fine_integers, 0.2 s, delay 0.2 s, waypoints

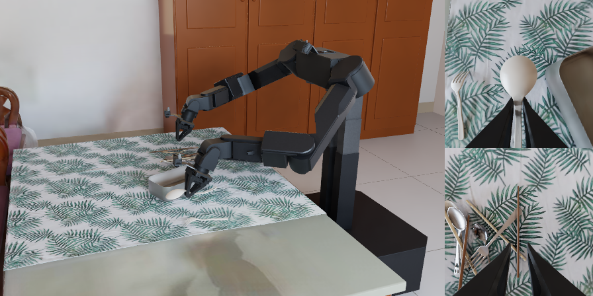R 493 -359 62, 41 -6 -91, -14 -99 1, 27. L 613 188 52, 50 2 -87, 0 -100 -2, 14. Camera 1042 1681 782, -33 -88 -34, -94 35 0
49316,-35915,6181,30308,-2055,6489,2678,61275,18798,5176,-30142,15,-8069,1409

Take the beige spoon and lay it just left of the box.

49193,-35846,5668,30434,-1909,6317,2734,60952,18863,4587,-30287,-76,-7938,0
